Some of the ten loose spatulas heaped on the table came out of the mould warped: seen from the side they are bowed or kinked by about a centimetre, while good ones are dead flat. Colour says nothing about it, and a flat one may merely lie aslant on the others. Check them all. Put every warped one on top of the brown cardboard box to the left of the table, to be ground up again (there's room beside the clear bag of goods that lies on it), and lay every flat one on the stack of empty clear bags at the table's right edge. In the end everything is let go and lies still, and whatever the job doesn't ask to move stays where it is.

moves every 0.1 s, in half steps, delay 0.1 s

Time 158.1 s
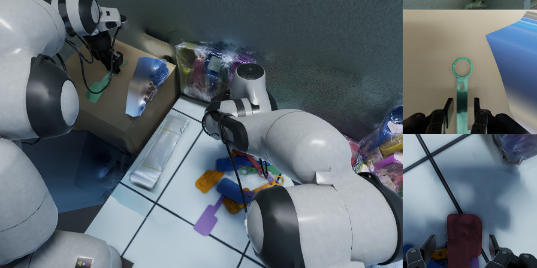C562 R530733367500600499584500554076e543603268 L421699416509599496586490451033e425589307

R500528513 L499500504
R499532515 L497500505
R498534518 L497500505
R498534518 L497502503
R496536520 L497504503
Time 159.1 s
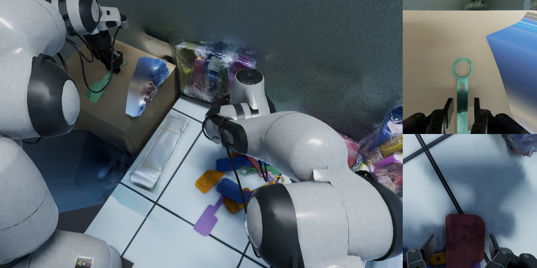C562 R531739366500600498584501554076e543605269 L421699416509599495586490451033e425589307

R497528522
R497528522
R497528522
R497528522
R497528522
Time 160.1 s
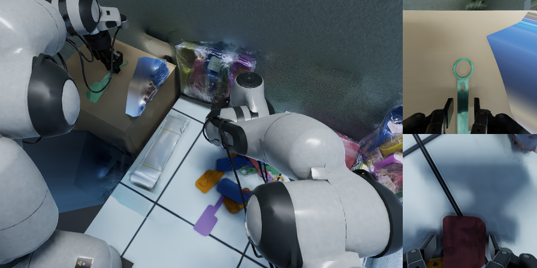C562 R531741366500600498584501554076e543607270 L421699417509599495586490451033e425589308

R496530525
R496532525
R496536525
R496540525
R496542525
R495546523
R500500500500500500500
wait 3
R500496500
R500490500
R500490500500500500460
R500492500500500500460
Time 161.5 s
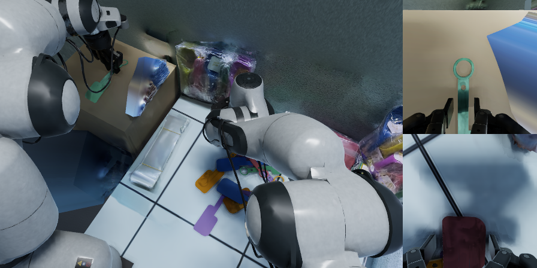C562 R531741366501600498584500554065e543607270 L421699417509600495586490451033e425589308

R500494500500500500460
R497502499500500500460
R497506497500500500460
R497504499500500500460
hold
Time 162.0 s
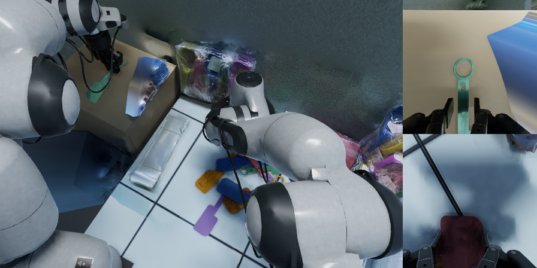C562 R531740365501600498584500554056e543606270 L421699417509600495586490451033e425589308

hold
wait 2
R499494503 L500492500
R499488503 L500484500
R499466503 L500456500
R499446503 L502432499
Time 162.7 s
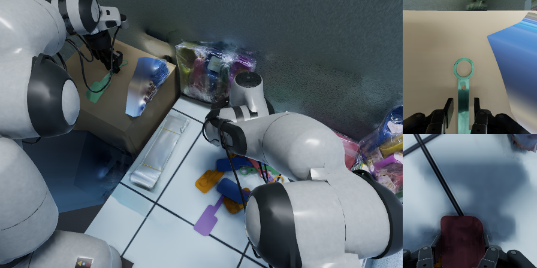C562 R531740366502600498584500554056e543605269 L421698417508600496587491451033e425589307

R498428501 L501410497
R497418497 L501398497
R496420493 L499404498
R493428492 L500414500
R492452490 L498446501
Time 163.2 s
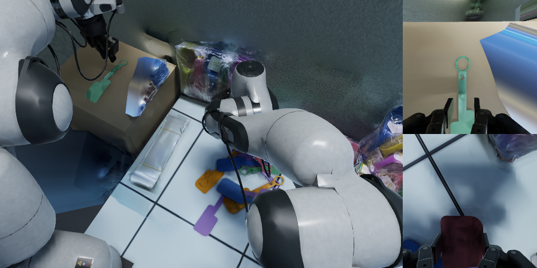C562 R532727367503600499584498554056e542601266 L422681416509600496587491451033e424586302

R490474491497500505490 L499474503
R490492491497500505490 L497494503
R490500491496498506490 L496502501
R490500491496498506490 L497504503
R491498492497498505490 L497504503
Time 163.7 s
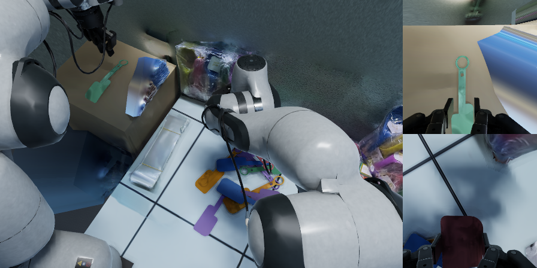C562 R532725367503600499584498553056e542599264 L422678416509600496587491451033e424585301

R494496496 L497502505
R497496497 L498502507
R501496497 L501502508
R504496499 L500502506
R504496499 L501502504
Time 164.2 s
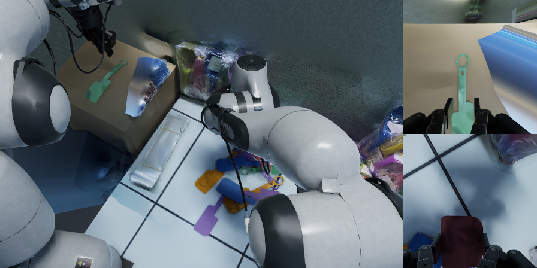C562 R530724366501600498584500554056e542599264 L421678416508600495587490451033e424585302

hold
hold
hold
hold
hold
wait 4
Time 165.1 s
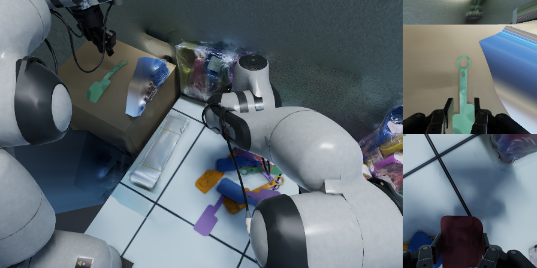C562 R531724366501600498584501555056e543598263 L421678417508600495587490451033e424586302

R523500480501510497490
R544500460503520497490
R544500462503520497490
R554498454505524496490
R561496448507526496490
R564498445509530495490
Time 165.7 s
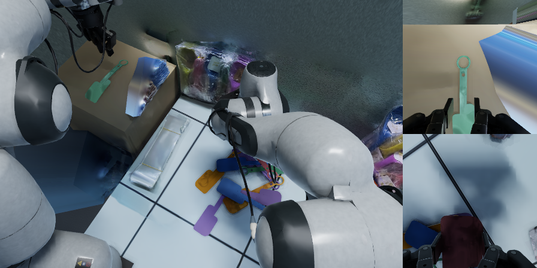C562 R538724358502600497589500546056e544595259 L421678417508600495587490451033e424586302

R570498438509532495490
R571496436509534495490
R569494437509532495490
R569494437509534495490
R569494437509534495490
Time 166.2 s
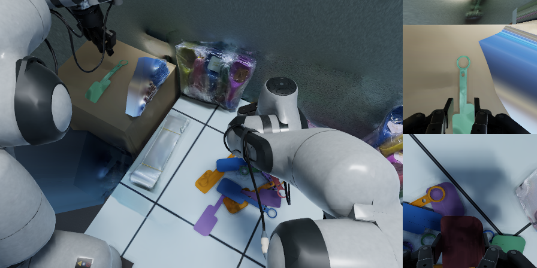C562 R552724345505600499596496527056e546588250 L421678417508600495587490451033e424586302

R568494439509532497490
R569494441511532494490
R571492440511532494490
R569492441511532494490
R571492440511532494490
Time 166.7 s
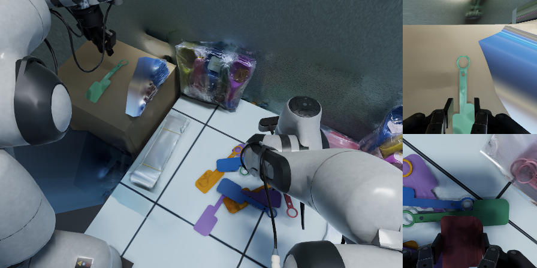C562 R565724332507600500599493508056e547583242 L421678417508600495586490451033e424586302

R573490440510532492490
R571490442510532492490
R573490442509530490490
R576490443509530490490
R576490445509530490490
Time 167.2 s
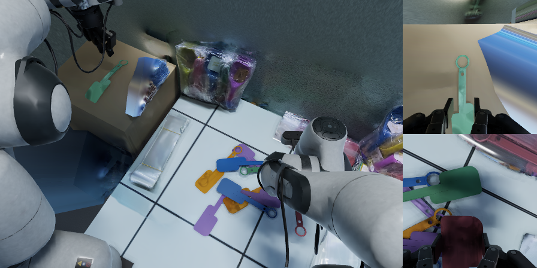C562 R577724320509600501599491488056e549580235 L421678416509600495586490451033e424586302

R578490442509530490490
R578488442509530490490
R576488445509528490490
R576488445509528490490
R578488442509528490490
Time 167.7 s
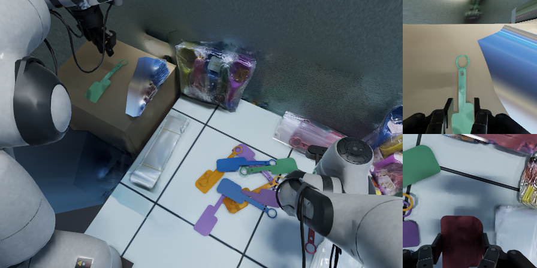C562 R590724308512599501595489470056e551578228 L421678416509600495586490451033e424586302

R576488445509526490490
R576488445508518491490
R576488445506510494490
R574490445506504494490
R569504454506500494490
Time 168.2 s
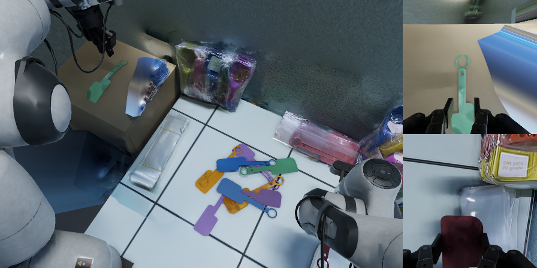C562 R601724297513599501591488459056e552577224 L421678416509600495586490451033e424586302

R559514463504498494490
R548522473504496494490
R540524482503496495490
R537526492503494495490
R534530499502494493490
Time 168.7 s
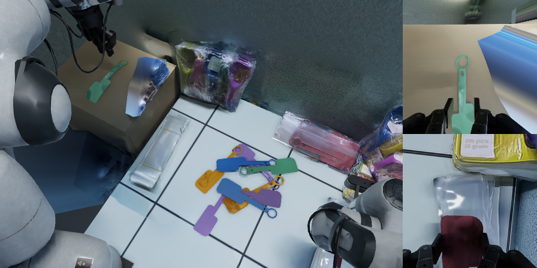C562 R608727289513599503590489458056e554577223 L421678416509600495586490451033e424586302

R531532504502494493490
R526532508502496493490
R524532509501496496490
R524532509501496496490
R525530511501496496490
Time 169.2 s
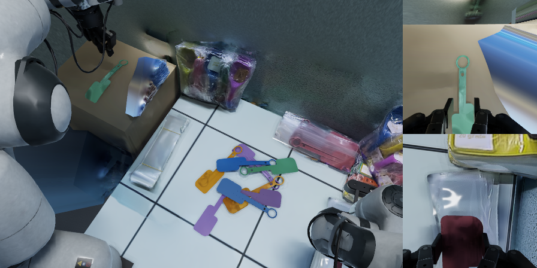C562 R608731288514599503591489459056e556578225 L421678416509600495586490451033e424586302

R525524513503496495490
R525520513503496495490
R525514513503496495490
R523510513501496496490
R523510513501496496490
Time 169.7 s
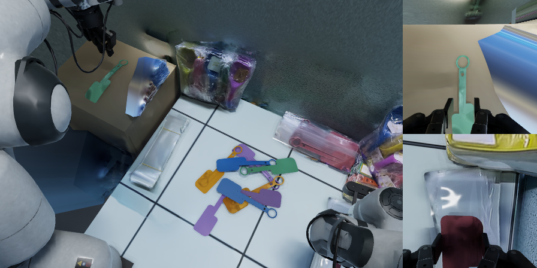C562 R608732288514599503590489459056e557579227 L421678416509600495586490451033e424586302

R523508513501496496490
R523508513
R520508510
R515506508
R508504506
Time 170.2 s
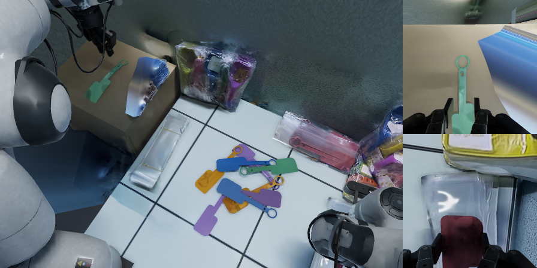C562 R611734289515599503591487461056e558580229 L421678416509600495586490451033e424586302

R503500503
hold
R497496499
R496496499
R495496497
R495496497
R495496497
R495496497
R495496497
R495496497
R495496497
R495496497
R495496497
R495496497
R495496497
R495496497
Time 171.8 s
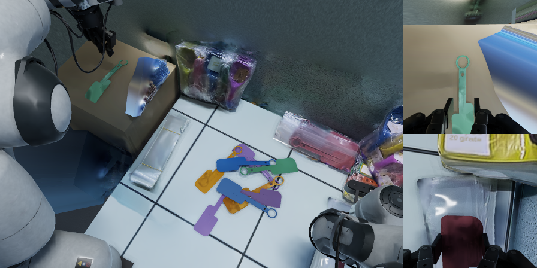C562 R612734290516599503591487461056e558580230 L421678416509600495586490451033e424586302

R496496499
R497496499
hold
hold
hold
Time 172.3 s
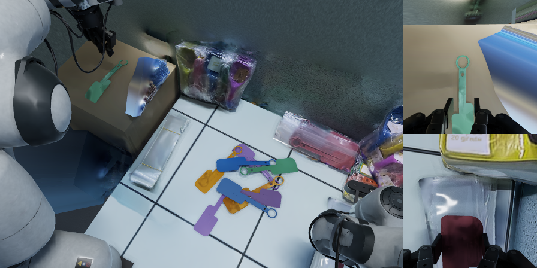C562 R611733289516599504591487461056e558580230 L421678416509600495586490451033e424586302

hold
hold
R500502500500500500517
R500502500500500500517
R500502500500500500517
R500502500500500500511
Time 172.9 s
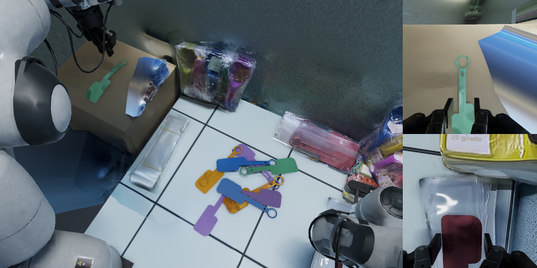C562 R611733289516599504591487461073e558580229 L421678416509600495586490451033e424586302

hold
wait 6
R496474508
R492446513
R474440536501514502500
R458438558501528504500
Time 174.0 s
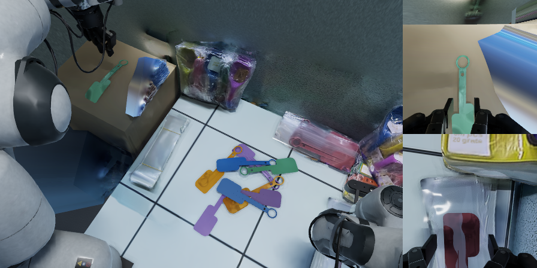C562 R611730290516599503590487459073e556579228 L421678416509600495586490451033e424586302

R459452560501528504500
R452474571500532506500
R450494576501536508500
R456502570501534508500
R454510577501536508500
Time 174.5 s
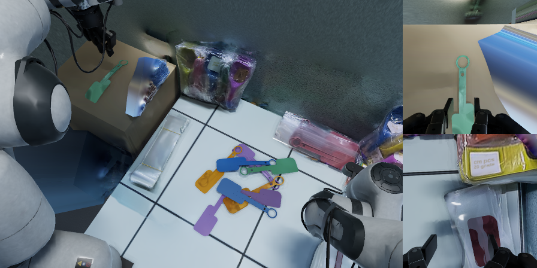C562 R602724300514599503581490442073e553578226 L421678416509600495586490451033e424586302

R452518584499538509500
R460522577497534509500
R456526582497536509500
R452528588497538509500
R457526580499534509500
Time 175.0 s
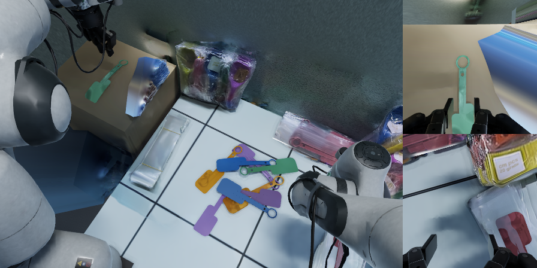C562 R593724311511599501566493425073e551579231 L421678416509600495586490451033e424586302

R453526586499536509500
R450526589499538511500
R455524580499534509500
R451526586498536511500
R446528590498538511500
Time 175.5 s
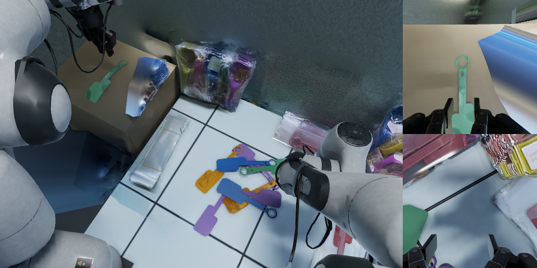C562 R585725323508600500548496412073e550582239 L421678416509600495586490451033e424586302

R452526582498534511500
R451528580499532509500
R455530572499530509500
R459530567499526509500
R462528561499524509500
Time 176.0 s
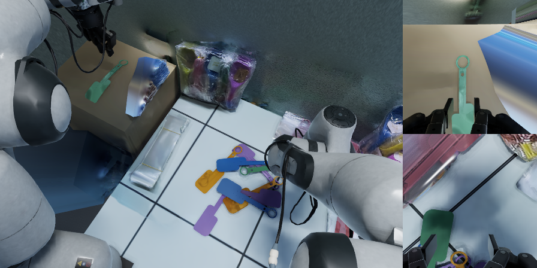C562 R578727333505600500530498405073e549585245 L421678416509600495586490451033e424586302

R469526551499518509500
R473526545498514507500
R475524540496510508500
R475524538496508508500
R475524538498508507500
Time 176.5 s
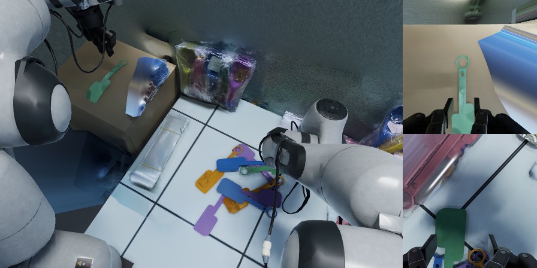C562 R575728338504600500522499403073e549588249 L421678416509600495586490451033e424586302

R475524538498508507500
R474526536498508507500
R475524534498506507500
R478522529498504507500
R480520523498504507500
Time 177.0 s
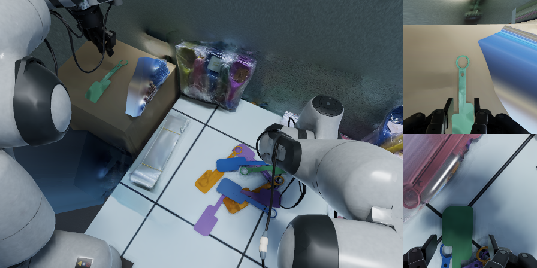C562 R573729341503600500520499402073e548589251 L421678416509600495586490451033e424586302

R484518520498502507500
R486518520498502507500
R486518520498502507500
R487516519
R492514515
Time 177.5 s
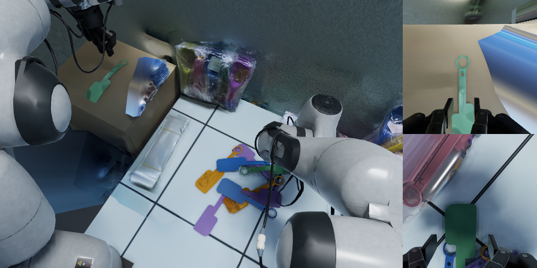C562 R571730343501600499518499402073e548590253 L421678416509600495586490451033e424586302

R499508509
hold
R503496497
R503494495
R504494494
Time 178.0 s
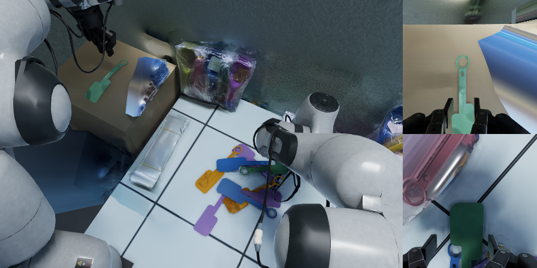C562 R571732344500600499519499402073e549592255 L421678416509600495586490451033e424586302

R504494494
R503494495
R500494494
R498494494
R496494495
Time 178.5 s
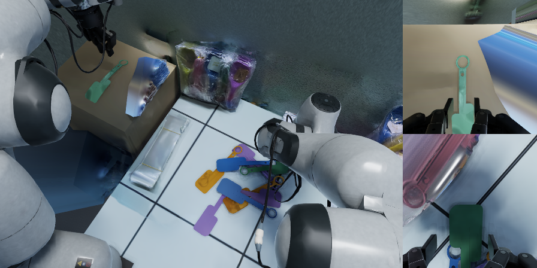C562 R572732344500600499519499402073e549592255 L421678416509600495586490451033e424586302

R496494495
R496494495
R496496495
R498498494
R498500494
R498502494
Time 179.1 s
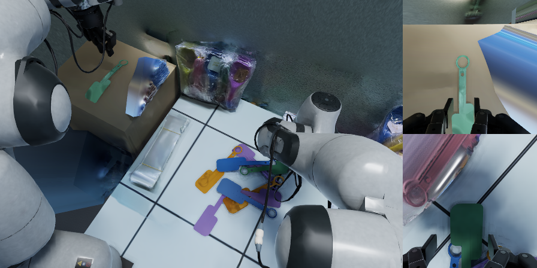C562 R571731344500600499519499402073e549591254 L421678416509600495586490451033e424586302

R499502496
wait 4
R501506504
R501512504
R501518504
R502520506
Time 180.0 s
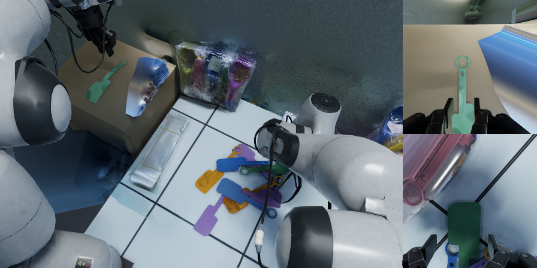C562 R571732343500600498519499402073e549591254 L421678416509600495586490451033e424586302

R503526508
R504530511
R504534513502502499500
R504536513
R505538515
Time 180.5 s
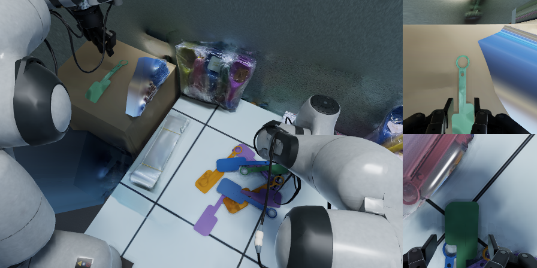C562 R571733342500600498519498402073e549591255 L421678416509600495586490451033e424586302

R505540515
R505540515
R505540515
R505542515
R506540517
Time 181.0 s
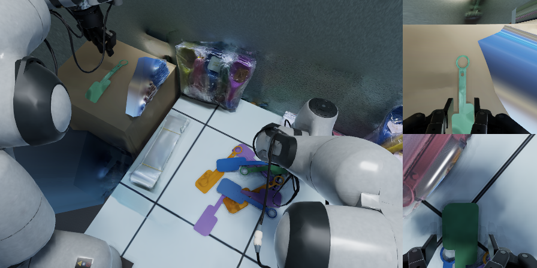C562 R571737342500600498518498402073e549593256 L421678416509600495586490451033e424586302

R506538517
R506534517
R506532517
R506530517
R504530518
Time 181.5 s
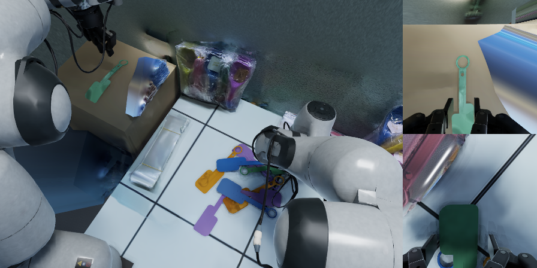C562 R571739342500600498518498402073e549594258 L421678416509600495586490451033e424586302

R504530518
R504532520
R506532519
R506532519
R506532519
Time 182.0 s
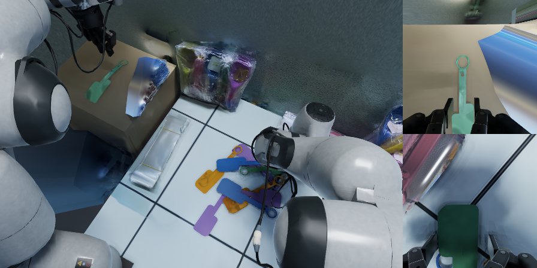C562 R571740342500600498518498402073e549595258 L421678416509600495586490451033e424586302

R506532519
R506532519
R506532519
R506534519
R506536519
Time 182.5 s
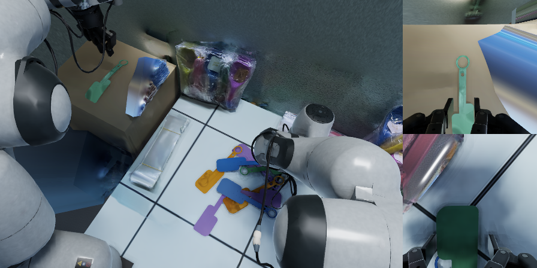C562 R571741342500600499518499402074e549595259 L421678416509600495586490451033e424586302

R506540519
R506542519
R506546517
R500500500
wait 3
R500496500
R500490500
R500492500500500500460
R500494500500500500460
R500496500500500500460
R499500498498500501460
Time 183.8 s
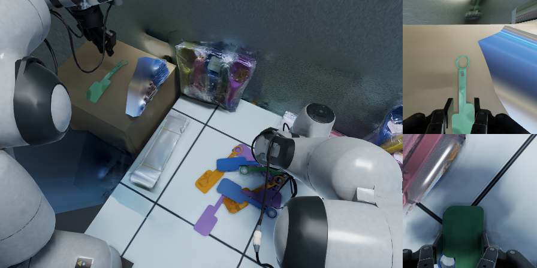C562 R571740342500600499518499402054e549594258 L421678417509600495586490451033e424586302

R499500498498500501460
R499500498498500501460
hold
hold
hold
hold
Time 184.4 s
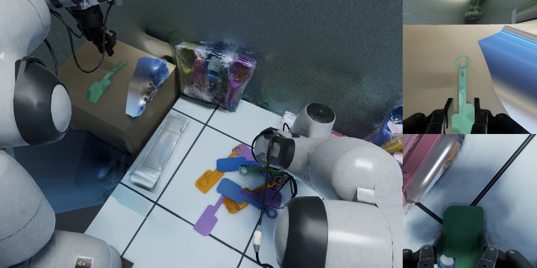C562 R571740342500600499517499402054e549594258 L421678417509600495586490451033e424586302

R501490502
R501480502
R501452504
R501428504
R503410503
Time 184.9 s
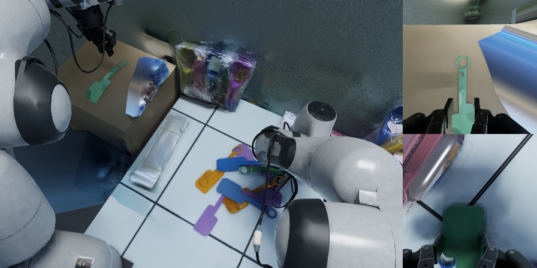C562 R570734342499600498517499402054e549592255 L421678417509600495586490451033e424586302

R505402503
R506430500
R506460500
R506488500
R508506497
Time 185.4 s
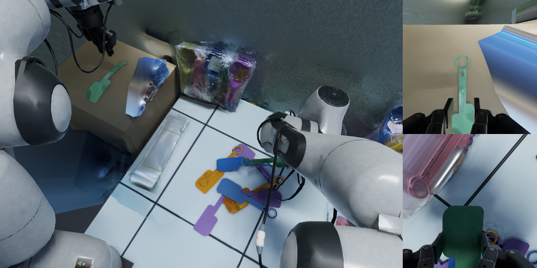C562 R570723342498600499517500402054e548587249 L421678417509600495586490451033e424586302

R508510497
R508510499
R507508502
R508506504
R506506504
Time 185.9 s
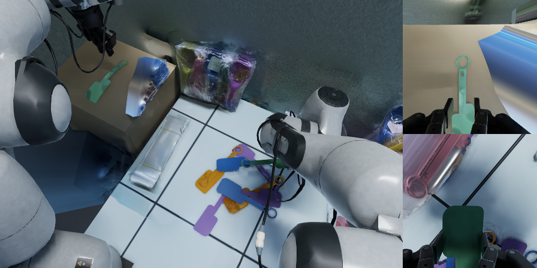C562 R570723341498600498518499402054e548587249 L421678417509600495586490451033e424586302

R504506505
R504506505
R502506506
R503504508
R502502506
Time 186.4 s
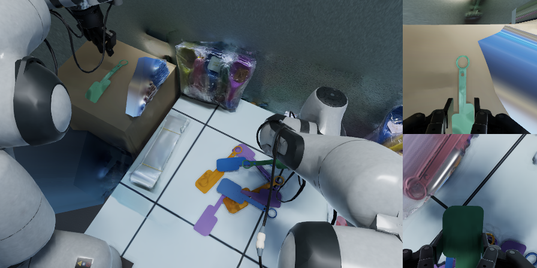C562 R570724341500600498518498402054e548587249 L421678417509600495586490451033e424586302

R500500506
R499500504
R499498504
hold
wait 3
R516498480502486499490 L527502487500506500516
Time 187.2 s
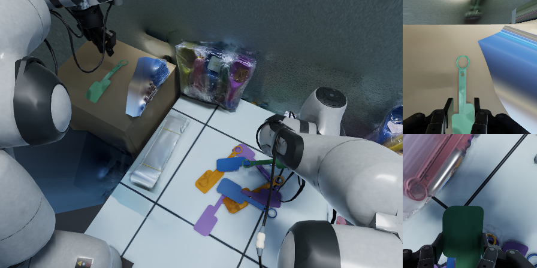C562 R571724342500600499518499402054e548587249 L421678417509600495586490451034e425586302

R531498456504472499490 L552502474500510500516
R542498435504462501490 L578502461501516502515
R547494419504458501490 L592502448503518501500
R543486414504460501490 L590500440503518501500
R538478411507460502490 L583496434503516503500
